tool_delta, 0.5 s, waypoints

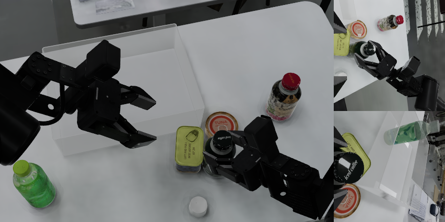R 110 778 384, -59 50 63, 73 0 68, 65. L -32 628 359, 79 61 1, 2 -1 -100, 65. Camera 867, 0 85 52, 100 0 0

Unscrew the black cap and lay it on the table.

R525502478511500493486 L524510518475495520501
